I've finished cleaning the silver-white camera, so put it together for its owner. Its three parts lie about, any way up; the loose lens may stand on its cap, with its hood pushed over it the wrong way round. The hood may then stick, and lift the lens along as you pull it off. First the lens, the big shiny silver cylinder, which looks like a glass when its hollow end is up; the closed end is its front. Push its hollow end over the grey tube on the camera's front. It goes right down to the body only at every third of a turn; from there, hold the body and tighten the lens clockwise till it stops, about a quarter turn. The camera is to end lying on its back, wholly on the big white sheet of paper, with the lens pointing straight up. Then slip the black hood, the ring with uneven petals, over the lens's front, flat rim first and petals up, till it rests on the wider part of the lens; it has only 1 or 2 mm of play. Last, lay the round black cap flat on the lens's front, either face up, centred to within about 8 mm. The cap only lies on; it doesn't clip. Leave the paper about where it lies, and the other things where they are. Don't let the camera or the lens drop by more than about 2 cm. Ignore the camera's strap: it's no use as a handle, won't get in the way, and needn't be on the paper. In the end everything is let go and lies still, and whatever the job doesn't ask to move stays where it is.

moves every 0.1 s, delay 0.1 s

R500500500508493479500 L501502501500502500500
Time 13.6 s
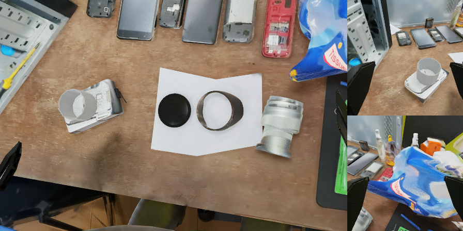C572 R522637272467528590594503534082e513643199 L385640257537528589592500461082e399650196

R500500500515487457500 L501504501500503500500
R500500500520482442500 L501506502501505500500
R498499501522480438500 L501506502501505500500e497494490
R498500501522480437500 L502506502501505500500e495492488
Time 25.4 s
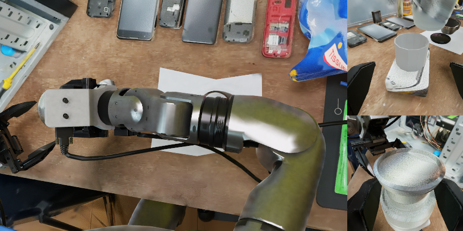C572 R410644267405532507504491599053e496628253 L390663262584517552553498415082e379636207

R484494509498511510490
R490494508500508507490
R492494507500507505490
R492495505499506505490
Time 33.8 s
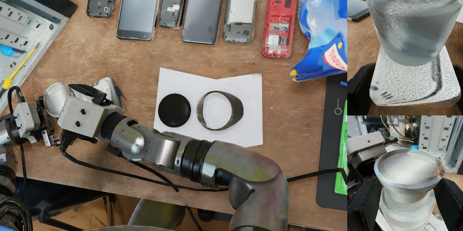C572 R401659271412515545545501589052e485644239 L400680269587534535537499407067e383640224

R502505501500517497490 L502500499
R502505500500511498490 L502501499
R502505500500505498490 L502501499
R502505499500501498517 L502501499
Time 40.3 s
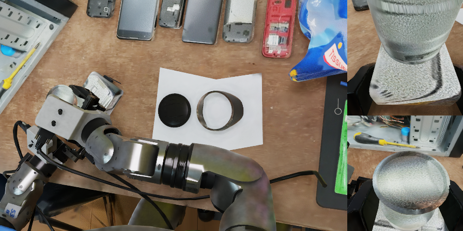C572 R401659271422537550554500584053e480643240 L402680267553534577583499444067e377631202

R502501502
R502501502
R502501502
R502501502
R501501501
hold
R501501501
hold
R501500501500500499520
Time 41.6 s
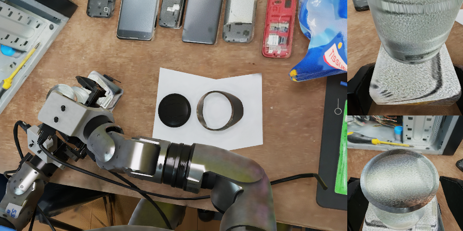C572 R402660273424538553557499582072e480644240 L402680267553534578583499444067e378631202

R496498495
R496497496
R504493491500490502510
R513489487500482502510
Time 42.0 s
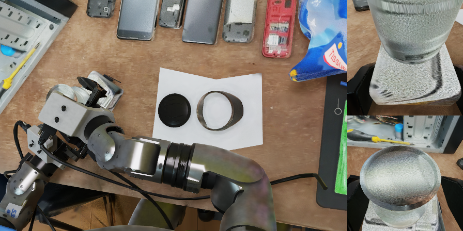C572 R403660273423539550554499584076e484643240 L402680267553534578583499444067e378631202

R524486485501481502506
R529485484500484503500
R529485486500487504500
R530490488501492506500
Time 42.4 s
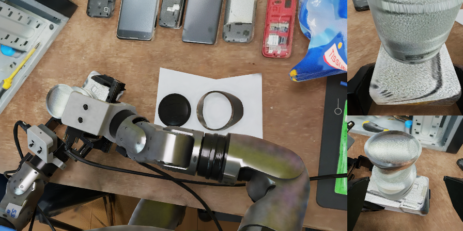C572 R415658270415540536537497593081e497641241 L402680267553534578583499444067e378631202

R532494491503497507500
R535496493505499508500
R521494495505499506500
R521494495505499506500
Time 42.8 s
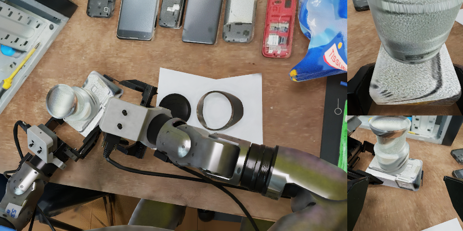C572 R428659268413534535536497593081e510639236 L402680267553534578583499444067e378631202

R527497495505499506500
R537500496505500506500e527494468
R523495498505500505500e516497478
R524496500506500505500
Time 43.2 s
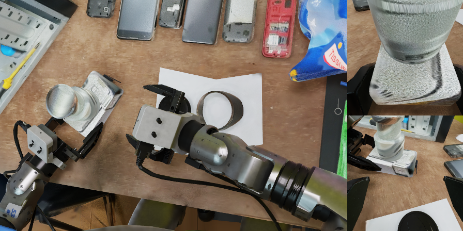C572 R438660266411528536537496593081e518637228 L402680267553534578583499444067e377631202

R531500500506500504500
R540504498505501505500
R526499499505500504500
R527500499505500504500
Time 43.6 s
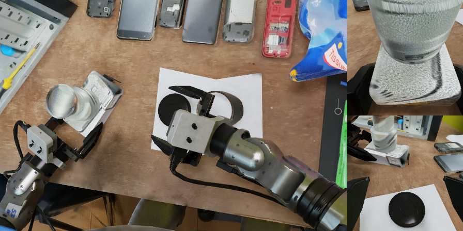C572 R449661265410522538538493592081e523634221 L402680267553534578583499444067e377631202

R532503498505501504500
R539506497505502504500
R528502499504501503500
R525502500504501502500
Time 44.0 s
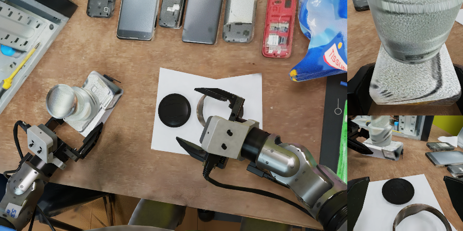C572 R459663264410517540538490592081e525632216 L402680267553534578583499444067e377631202

R523502499502501502500e500501490
R523504499502501502500e499502489
R520502501502502502500
R517501501502501502500
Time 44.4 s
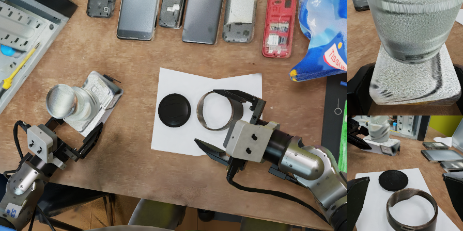C572 R465664264409514540539488591081e525632214 L402680267553534578583499444067e377631202

R514502499
R512502499
R511502499500502502500
R512502499
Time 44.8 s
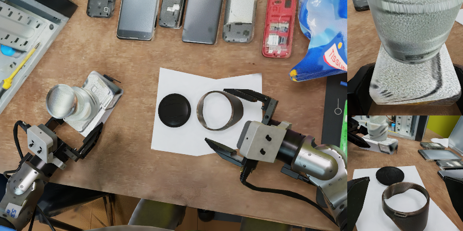C572 R469664264409512540539487591081e525633213 L402680267553534578583499444067e377631202

R512502499
R509502499
R506501500
R505501500
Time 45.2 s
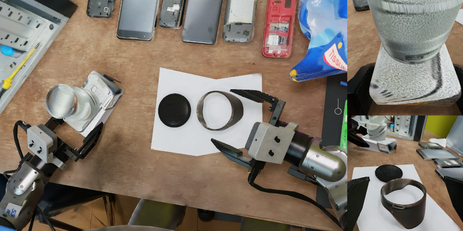C572 R471664264409511541539487591081e524633213 L402680267553534578583499444067e377631202

R504501500
R504501500
R504501500
R503501499
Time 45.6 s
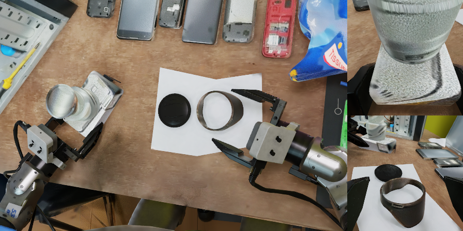C572 R471664264410511541540487591081e524633213 L402680267553534578583499444067e377631202

R502500500
hold
hold
hold
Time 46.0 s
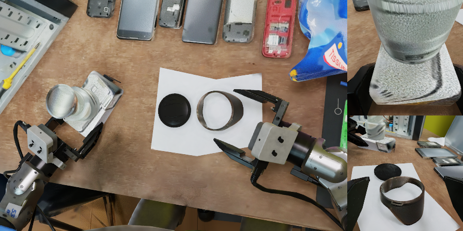C572 R472665264410511542540488591081e524633212 L402680267553534578583499444067e377631202

hold
R497505501 L500498500
R494509502 L500496500
R493512503 L500495500
R492513501 L501494501
R494510500 L501494503
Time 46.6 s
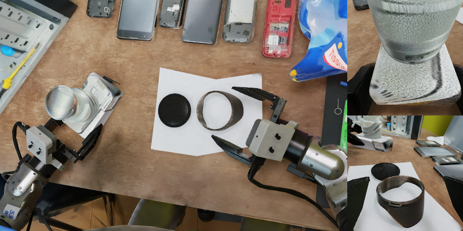C572 R470667265410510543542488590081e523635213 L402680266553536577583499444067e377630202

R494509500 L501493503
R494508500 L501493503
R493509501 L501492504
R493508500 L501491504
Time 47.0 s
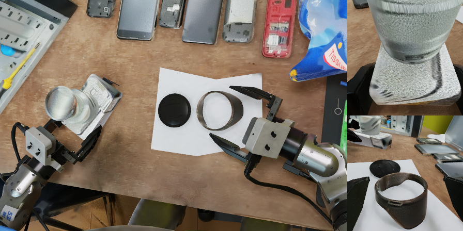C572 R469670266410511543542488590081e520638214 L402679266552537577583499444067e376629202

R493508500 L501491505
R494507499 L501490505503500498490
R494506500 L502490506503500498490
R495506499 L501490506503500498490
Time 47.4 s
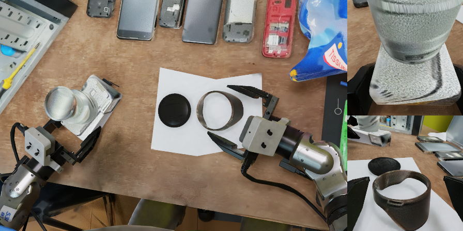C572 R467672267410511543542488590081e519639215 L402679265552538576583498444067e376628202

R495504499 L502490506504499498490
R495504499 L502488506504499498490
R494503499 L502487506504499498490
R494504499 L503486507504500498490
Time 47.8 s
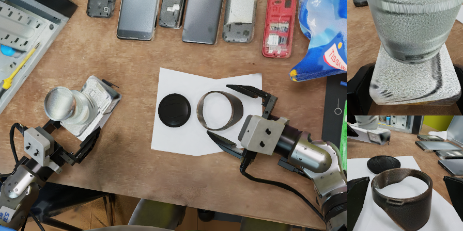C572 R467673267410511543542488590081e518640216 L402679265552539576583498444067e376627202

R494504500 L502485508505500498490
R494504500 L502484509505500498490
R493504499 L502485508505500497490
R493504499 L503487508505499497490
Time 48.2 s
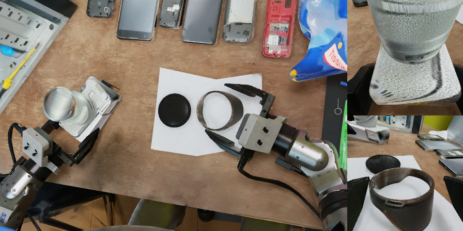C572 R466674268410511543542488590081e517641216 L401678265552540575582498443067e375626202

R493504499 L503488508505499497490
R493504499 L503488508505500497490
R494504499 L503488508505500498490
R495503499501498499472 L502490507505500498490
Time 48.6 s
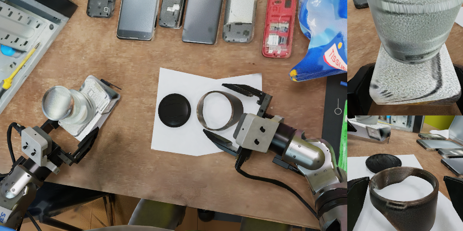C572 R465675268410511543542488590081e516642217 L401677265552539576583498444067e375625202

R496502498501498499472 L502492505504500499490
R496501498501498499484 L501495503
R496501498500499500486
R496501498500499500486
